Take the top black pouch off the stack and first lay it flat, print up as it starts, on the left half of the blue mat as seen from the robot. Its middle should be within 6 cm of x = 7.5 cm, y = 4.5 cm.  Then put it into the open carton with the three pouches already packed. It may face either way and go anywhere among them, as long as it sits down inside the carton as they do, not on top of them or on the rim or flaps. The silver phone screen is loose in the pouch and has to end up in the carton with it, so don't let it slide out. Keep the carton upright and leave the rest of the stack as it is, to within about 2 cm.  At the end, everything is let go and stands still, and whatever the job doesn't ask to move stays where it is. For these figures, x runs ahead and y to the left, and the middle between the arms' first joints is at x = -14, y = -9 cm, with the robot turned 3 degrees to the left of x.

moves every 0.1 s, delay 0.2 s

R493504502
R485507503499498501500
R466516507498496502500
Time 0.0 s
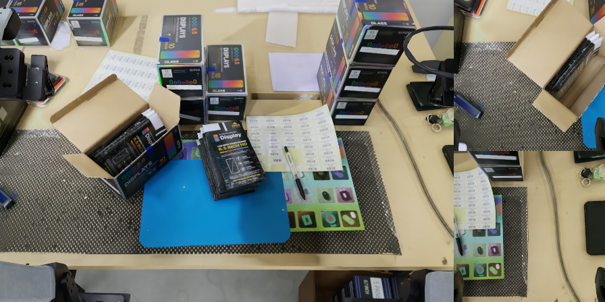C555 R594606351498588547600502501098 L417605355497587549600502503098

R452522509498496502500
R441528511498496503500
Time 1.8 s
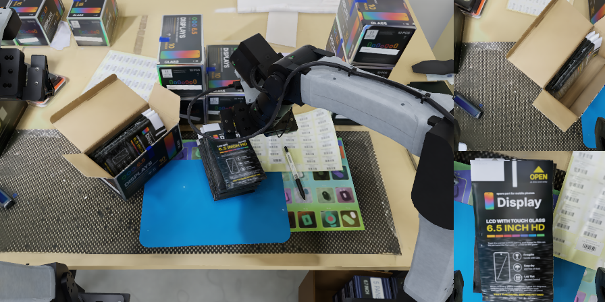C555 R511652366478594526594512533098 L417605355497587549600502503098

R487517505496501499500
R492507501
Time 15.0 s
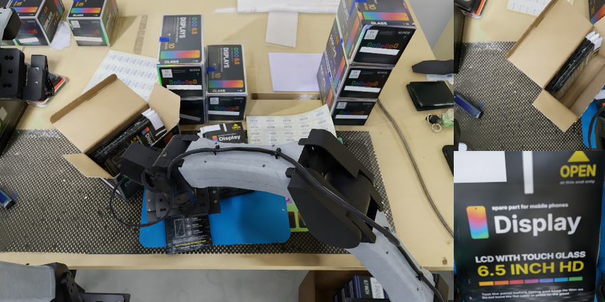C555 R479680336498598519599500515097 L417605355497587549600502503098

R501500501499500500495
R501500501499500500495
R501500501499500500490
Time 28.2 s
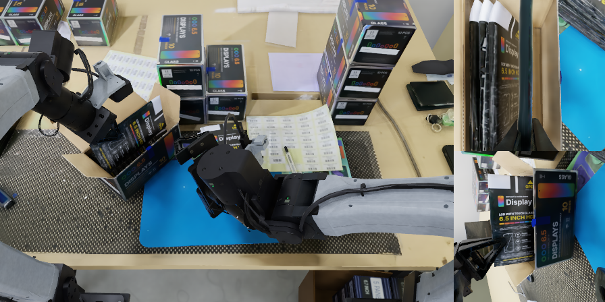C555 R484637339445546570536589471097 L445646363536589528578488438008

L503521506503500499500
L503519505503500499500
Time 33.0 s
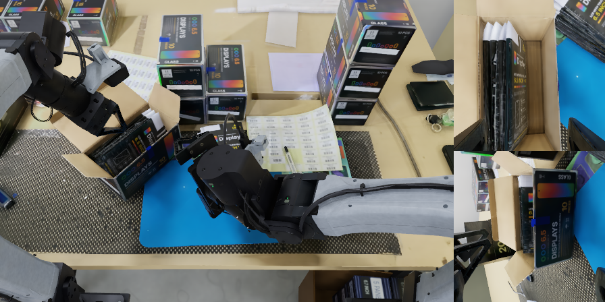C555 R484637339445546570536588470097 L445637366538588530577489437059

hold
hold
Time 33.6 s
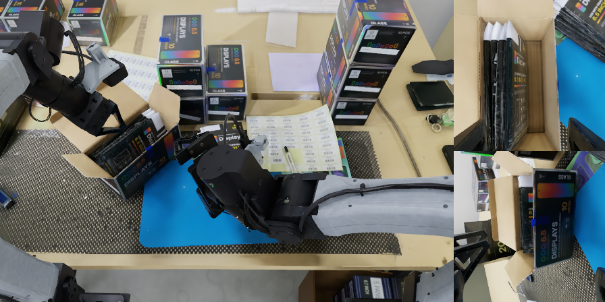C555 R484637339445546570536588470098 L445637366538588530577489437059

hold
hold
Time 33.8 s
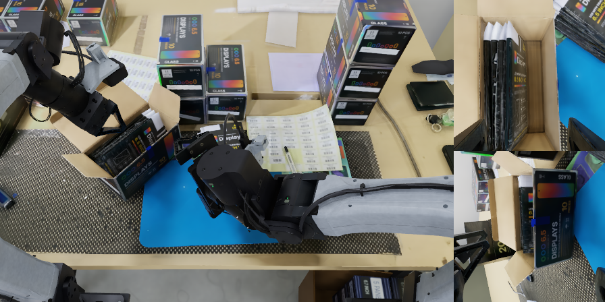C555 R484637339445546570536588470098 L445637366538588530577489437059

hold
hold
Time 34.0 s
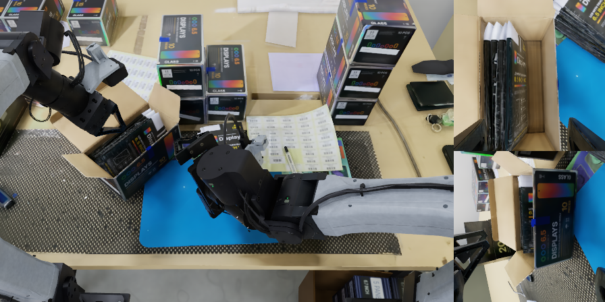C555 R484637339445546570536588470098 L445637366538588530577489437059

hold
hold
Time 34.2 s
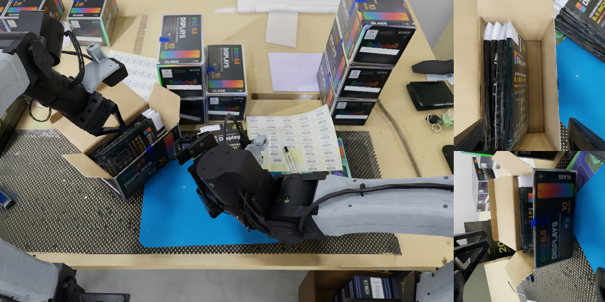C555 R484637339445546570536588470098 L445637366538588530577489437059

hold
hold
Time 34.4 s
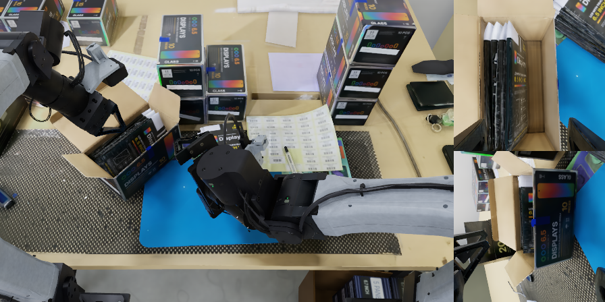C555 R484637339445546570536588471098 L445637366537588530577489437059

done
